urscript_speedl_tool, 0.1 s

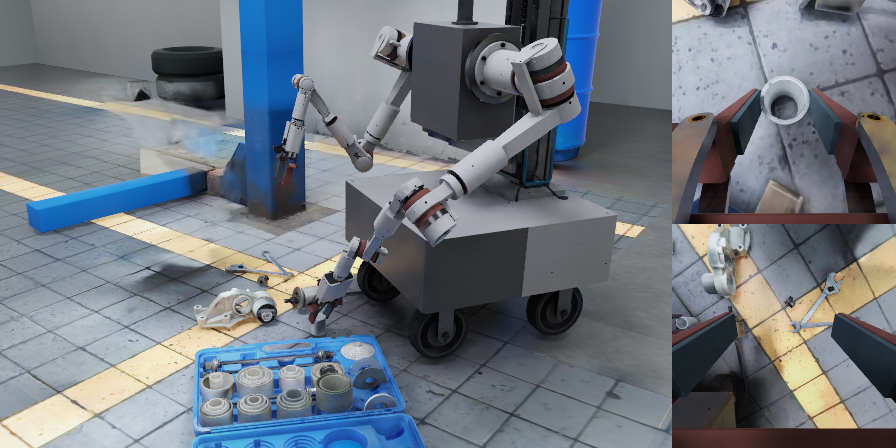R -174 620 2086, -26 96 -10, -32 1 95, 78. L -48 922 1752, -30 86 42, 81 0 58, 42. Camera 980, 0 34 94, 100 0 0

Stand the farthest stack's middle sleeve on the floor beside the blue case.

speedl(in_tool([0.000, 0.000, 0.000, 0.00, 0.00, 0.00]), a=5) # right
rq_move(0) # right
speedl(in_tool([-0.009, 0.007, 0.007, 0.03, -0.02, -0.03]), a=5) # left
rq_move(76) # left
